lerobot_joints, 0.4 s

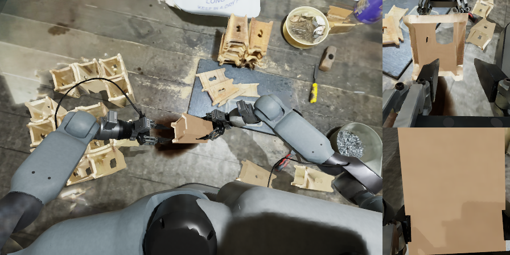R joints -34 76 -33 78 13 -17 -59, 259 218 223, -36 79 -50, 93 30 -21, 71. L joints 134 -24 -63 -97 -44 -16 65, 208 324 300, 21 -82 -53, -92 -36 19, 43. Camera 86 226 1069, 21 2 -98, 21 -98 3
{"right_j1.pos": -34.0, "right_j2.pos": 75.8, "right_j3.pos": -33.1, "right_j4.pos": 77.9, "right_j5.pos": 13.2, "right_j6.pos": -16.9, "right_j7.pos": -59.3, "right_grip.pos": 70, "left_j1.pos": 133.5, "left_j2.pos": -23.9, "left_j3.pos": -63.2, "left_j4.pos": -97.1, "left_j5.pos": -43.5, "left_j6.pos": -16.5, "left_j7.pos": 64.9, "left_grip.pos": 42}

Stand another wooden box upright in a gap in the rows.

{"right_j1.pos": -33.1, "right_j2.pos": 76.5, "right_j3.pos": -33.6, "right_j4.pos": 76.6, "right_j5.pos": 15.3, "right_j6.pos": -16.2, "right_j7.pos": -59.3, "right_grip.pos": 29, "left_j1.pos": 132.8, "left_j2.pos": -23.6, "left_j3.pos": -62.0, "left_j4.pos": -97.5, "left_j5.pos": -44.0, "left_j6.pos": -16.9, "left_j7.pos": 64.2, "left_grip.pos": 44}
